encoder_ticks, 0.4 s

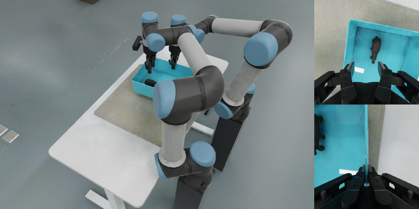R joints -193 -100 119 -107 -85 -21, 413 -182 104, -2 9 -100, 15 -98 -10, 4. L joints -225 -89 95 -96 -90 -64, 450 -5 200, -1 0 -100, 33 -94 0, 48. Camera -148 824 1073, 37 -55 -75, -83 -56 0
-146,910,3400,836,1083,1805,4,-510,1040,3125,958,1022,1322,48

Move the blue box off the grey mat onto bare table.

-195,891,3381,858,1088,1942,0,-510,1040,3125,958,1022,1321,48
